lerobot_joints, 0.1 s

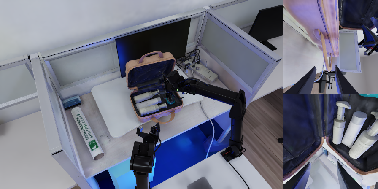R joints 32 106 101 -31 5 113, 469 -26 194, 70 34 -63, -68 5 -73, 50. L joints -33 95 17 72 11 -86, 303 55 60, 69 -71 -14, 10 -10 99, 37. Camera -192 401 1092, 57 -28 -77, -44 -90 0
{"right_j1.pos": 32.3, "right_j2.pos": 106.4, "right_j3.pos": 101.1, "right_j4.pos": -31.5, "right_j5.pos": 5.3, "right_j6.pos": 113.2, "right_grip.pos": 57, "left_j1.pos": -33.3, "left_j2.pos": 94.9, "left_j3.pos": 17.0, "left_j4.pos": 71.8, "left_j5.pos": 11.2, "left_j6.pos": -85.8, "left_grip.pos": 42}

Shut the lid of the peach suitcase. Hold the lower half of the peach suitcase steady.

{"right_j1.pos": 31.9, "right_j2.pos": 101.8, "right_j3.pos": 95.4, "right_j4.pos": -19.4, "right_j5.pos": 8.4, "right_j6.pos": 106.7, "right_grip.pos": 50, "left_j1.pos": -33.3, "left_j2.pos": 94.9, "left_j3.pos": 17.0, "left_j4.pos": 71.8, "left_j5.pos": 11.2, "left_j6.pos": -85.8, "left_grip.pos": 41}
